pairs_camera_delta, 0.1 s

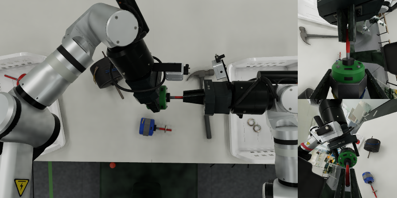R 105 -5 587, -98 -2 18, 16 -52 84, 8. L 18 -7 600, 41 61 67, -12 77 -63, 70. Camera 896, -1 -1 -100

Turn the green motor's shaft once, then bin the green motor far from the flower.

R: position x=-1 y=+1 z=+0 rotation rx=-19.8 ry=-0.3 rz=+3.6 grip=-8 | L: position x=+0 y=+1 z=+0 rotation rx=+5.3 ry=+0.1 rz=-1.1 grip=-15
